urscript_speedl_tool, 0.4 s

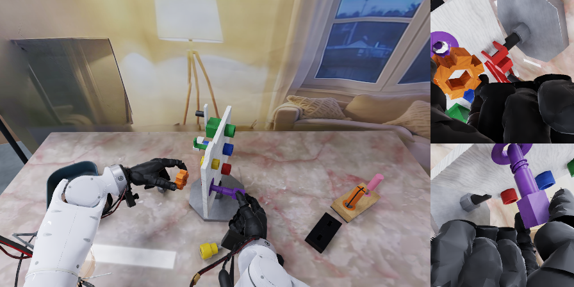R 67 539 342, -26 -42 87, -13 -88 -46, 29, tips -16 -129 180, -15 -173 183, -18 -134 104, -4 -136 98, 14 -135 95. L -102 548 394, 94 -1 -34, 33 31 89, 48, tips -1 120 199, 1 184 188, 1 131 108, 14 131 99, 30 132 94. Camera 720, 0 71 71, 100 0 0

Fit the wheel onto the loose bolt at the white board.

speedl(in_tool([0.021, 0.001, 0.013, 0.00, 0.00, 0.00]), a=5) # right
rq_move(255) # right
set_thumb([0.000, 0.000, 0.000]) # right
set_index([0.000, 0.000, 0.000]) # right
set_middle([0.000, 0.000, 0.000]) # right
set_ring([0.000, 0.000, 0.000]) # right
set_little([0.000, 0.000, 0.000]) # right
speedl(in_tool([0.000, 0.000, 0.000, 0.00, 0.00, 0.00]), a=5) # left
rq_move(249) # left
set_thumb([0.000, 0.000, 0.000]) # left
set_index([0.000, 0.000, 0.000]) # left
set_middle([0.000, 0.000, 0.000]) # left
set_ring([0.000, 0.000, 0.000]) # left
set_little([0.000, 0.000, 0.000]) # left
